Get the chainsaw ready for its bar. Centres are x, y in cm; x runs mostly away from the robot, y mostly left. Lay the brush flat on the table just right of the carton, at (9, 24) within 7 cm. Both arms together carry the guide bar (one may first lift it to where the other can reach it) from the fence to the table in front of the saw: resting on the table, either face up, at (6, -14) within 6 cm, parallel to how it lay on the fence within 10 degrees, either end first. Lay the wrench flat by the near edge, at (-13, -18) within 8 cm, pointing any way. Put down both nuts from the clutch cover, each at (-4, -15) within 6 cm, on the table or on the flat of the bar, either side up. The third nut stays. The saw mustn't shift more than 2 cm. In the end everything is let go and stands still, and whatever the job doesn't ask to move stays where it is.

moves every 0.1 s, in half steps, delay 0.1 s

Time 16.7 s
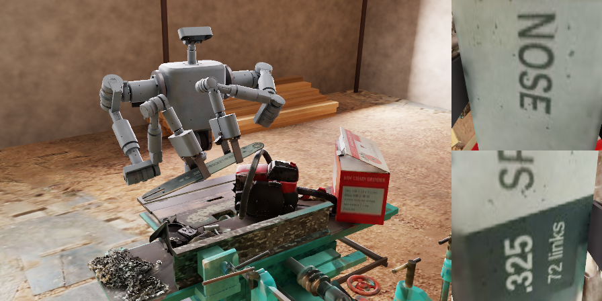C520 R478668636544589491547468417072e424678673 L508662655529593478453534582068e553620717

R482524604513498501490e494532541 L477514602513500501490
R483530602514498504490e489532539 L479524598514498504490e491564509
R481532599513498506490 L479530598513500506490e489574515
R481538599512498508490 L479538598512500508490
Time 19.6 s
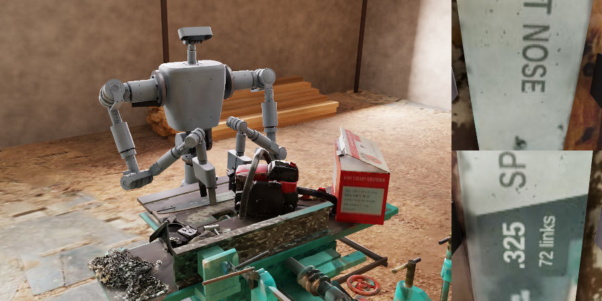C520 R481724697511599507546501411089e408702709 L512724714494600497451500587088e565695768

hold
R499482497 L504482502501498498500
R499464493 L507466503502496496500
R501448459501500494500 L532458521506474487500e448506493
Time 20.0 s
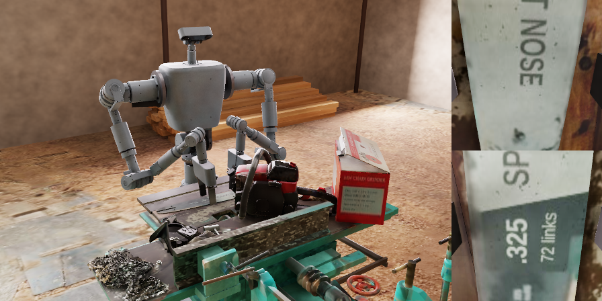C520 R480721697510599507547502412089e409701707 L513721714495600497450500587088e563695767

R499438427505500489500 L558458540514452475500e431510497
R495454396506502487500e493478420 L573474547515438476500
R495474378507502485500e477480417 L588486543513434477500
R490486370506502487500 L607488532507438490500
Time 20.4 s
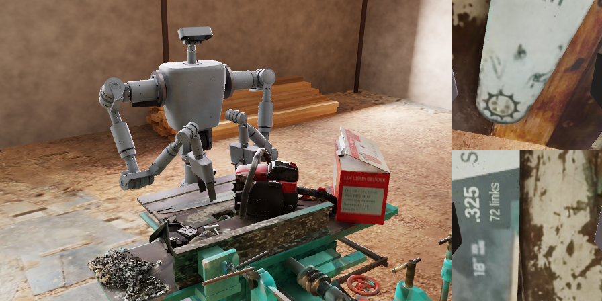C520 R480711677520597512547501412089e410697694 L529714723513599510419505558088e556696767

R491490372507502485500 L616482516500442500500
R491492372509502486500 L616480506495448506500
R491492372509504486500 L610478496490454511500
R493490378507504485500 L582482494491466509500
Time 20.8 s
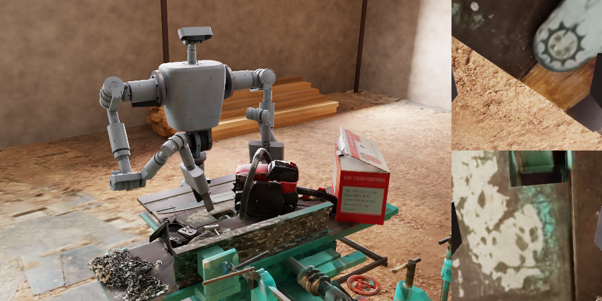C520 R479709654529594517547501412089e405693682 L550710725506599511404503526088e560697771

R491492386506502487500 L555488495494478508500
R491494414506502492500 L525494498497490505500
R493494444505502494500 L504498500
R498496471
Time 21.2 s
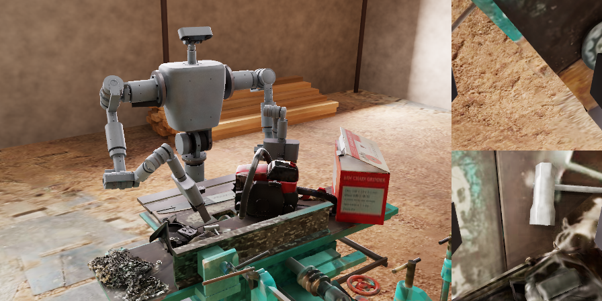C520 R478708633537591520545501411089e403687672 L560708724500600508401499512088e565697772

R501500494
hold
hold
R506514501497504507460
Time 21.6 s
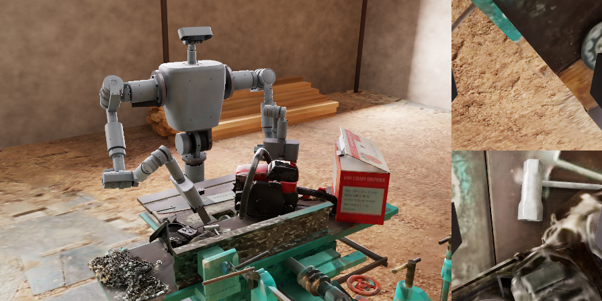C520 R477708631538590521545501411089e403686670 L560708724500600508401499512088e565697772

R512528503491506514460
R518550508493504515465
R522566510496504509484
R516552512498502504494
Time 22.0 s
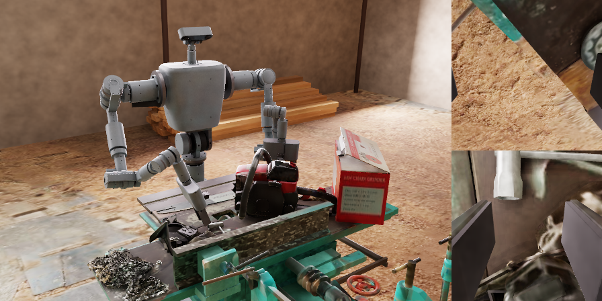C520 R481714630532594515542500409042e404687672 L560708724500600508401499512088e565697772

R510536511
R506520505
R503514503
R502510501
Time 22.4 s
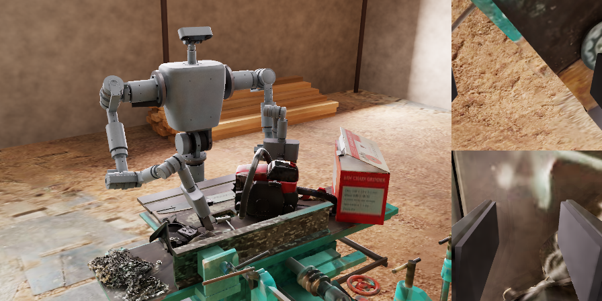C520 R483721632531594514541500409039e404689675 L560708724500600508401499512088e565697772

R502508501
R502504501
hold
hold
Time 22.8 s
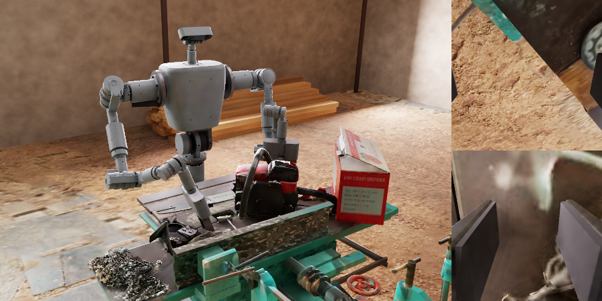C520 R483722632531594514541500409039e404689675 L560708724500600508401499512088e565697772

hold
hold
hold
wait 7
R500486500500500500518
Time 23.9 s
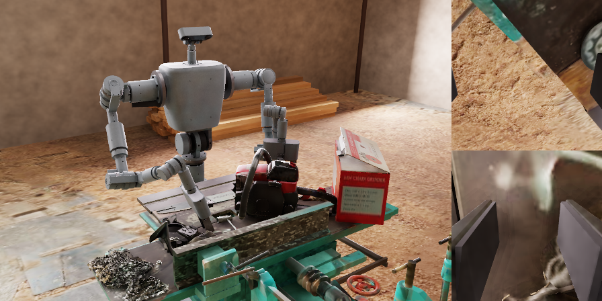C520 R483722632531594514541500409039e404689675 L560708724500600508401499512088e565697772

R501472503500500500518
R508450517503500495505
R515430529505498489500
R525444551508494482500
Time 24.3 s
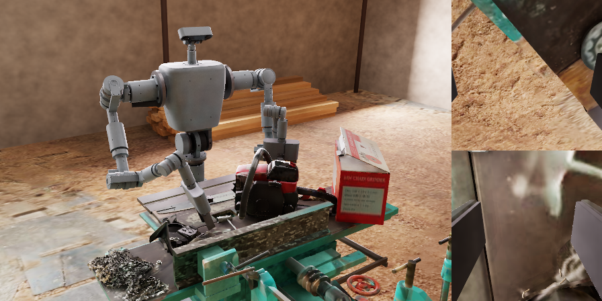C520 R484716635532593517542502409057e405689675 L560708724500600508401499512088e565697772

R534466569512492475500
R526486558509494480500
R515496538506496487500
R508498517503498495500
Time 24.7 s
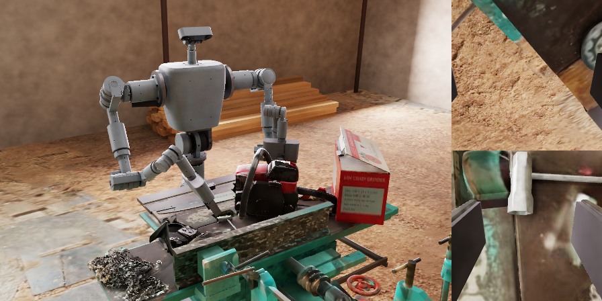C520 R489709646545586524546500411057e407691680 L560708724500600508401499512088e565697772

hold
hold
hold
R501514503501502498488
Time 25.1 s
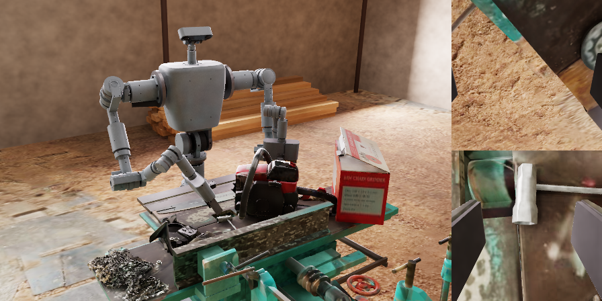C520 R490708648546585525547500412057e407692682 L560708724500600508401499512088e565697772

R502528505500506500488
R510546511502506501495
R522558515
R519548516
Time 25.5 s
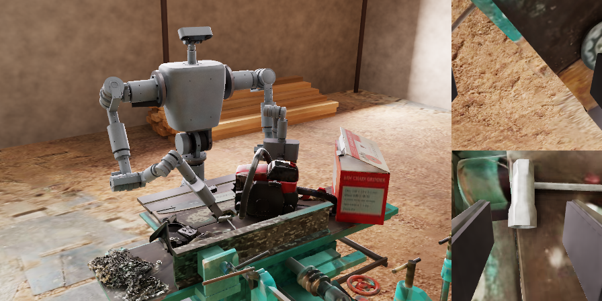C520 R492715648548585523544500410045e406694685 L560708724500600508401499512088e565697772

R513530510
R508516506
R505512504
R504508502
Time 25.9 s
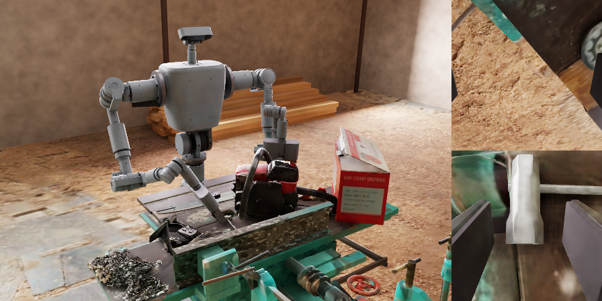C520 R495720650548585523544500410045e406696688 L560708724500600508401499512088e565697772

R504508502
R504504502
hold
hold
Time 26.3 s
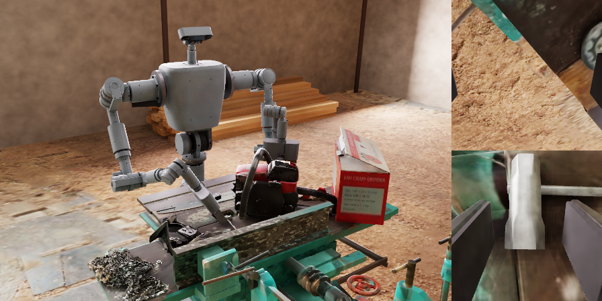C520 R496722651548585523544500410045e406696689 L560708724500600508401499512088e565697772

hold
R500500500500500500460
R500500500500500500460
R500500500500500500472
R500500500500500500476
